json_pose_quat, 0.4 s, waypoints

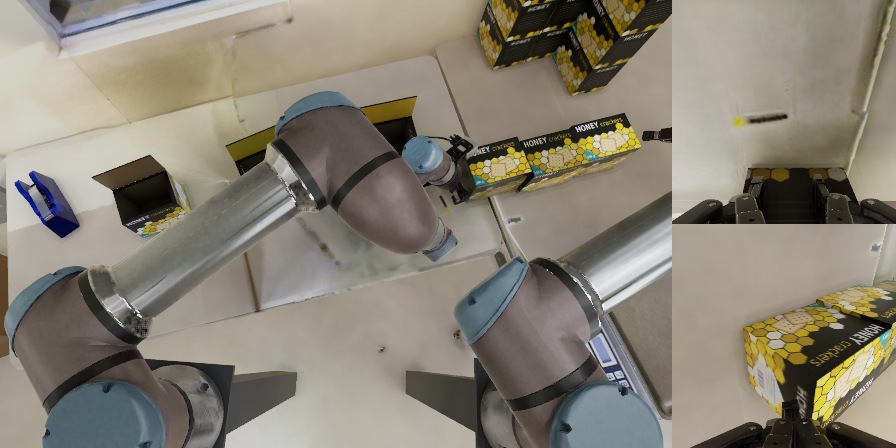R 623 -752 127, 38 66 -65, -19 74 65, 0. L 531 -295 40, 12 -48 -87, 97 25 0, 43. Camera 76 -2 1160, 30 3 -95, 0 -100 -3
{"right": {"position": [0.623, -0.752, 0.127], "rotation": [0.216, -0.018, 0.907, 0.361], "gripper": 0.000}, "left": {"position": [0.531, -0.295, 0.040], "rotation": [0.203, 0.594, 0.763, -0.158], "gripper": 0.043}}

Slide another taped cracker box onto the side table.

{"right": {"position": [0.612, -0.760, 0.160]}, "left": {"position": [0.538, -0.321, 0.041], "rotation": [0.205, 0.593, 0.762, -0.157], "gripper": 0.044}}
